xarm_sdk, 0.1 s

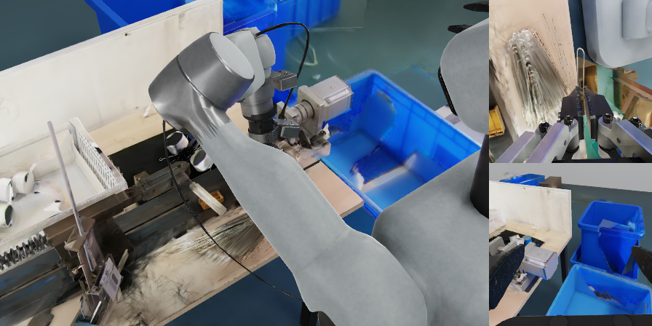R 420 -457 392, 89 36 -27, 38 -93 -1, 100. L 422 32 156, -31 8 -95, -95 7 31, 4. Camera -205 541 1077, 56 -40 -72, -58 -81 0
right.set_servo_cartesian([419.8, -456.7, 392.0, -178.9, -74.6, 21.0])
right.set_gripper_position(850)
left.set_servo_cartesian([421.6, 31.6, 156.5, 161.6, 3.0, -95.4])
left.set_gripper_position(36)

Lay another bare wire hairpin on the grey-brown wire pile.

left.set_servo_cartesian([411.2, 39.2, 123.5, 158.1, 5.3, -96.5])
left.set_gripper_position(0)
